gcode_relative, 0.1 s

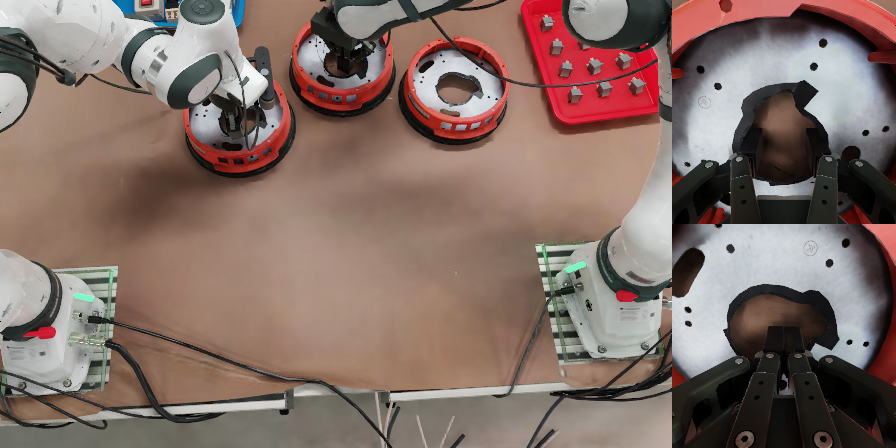R 499 -58 38, -5 1 -100, -55 -83 2, 0. L 377 181 13, 0 1 -100, -100 -9 0, 45. Camera -249 8 1085, 34 -2 -94, -7 -100 0

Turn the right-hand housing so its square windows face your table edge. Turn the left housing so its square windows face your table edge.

T1 G91 G1 X0.4 Y0.1 Z-0.2
T2 G91 G1 X0.0 Y0.0 Z0.0 A0.0 B0.0 C0.0 S44.7
